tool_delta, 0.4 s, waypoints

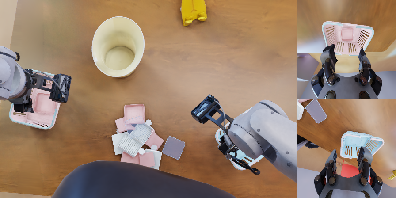R 218 926 66, 0 100 -1, 73 1 69, 68. L -314 927 180, 0 100 0, -12 0 -99, 69. Camera 1055, 0 98 18, 100 0 0

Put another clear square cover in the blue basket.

R554426517500500473502
